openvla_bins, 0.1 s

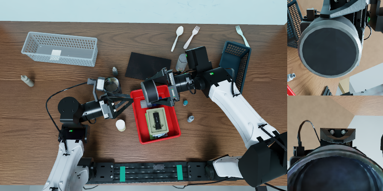R 27 -17 686, -94 23 25, 28 95 17, 79. L -53 13 664, 95 -29 13, 17 13 -98, 92. Camera 891, 2 -36 -93

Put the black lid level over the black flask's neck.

128 128 128 129 128 128 189 128 128 128 128 128 128 255
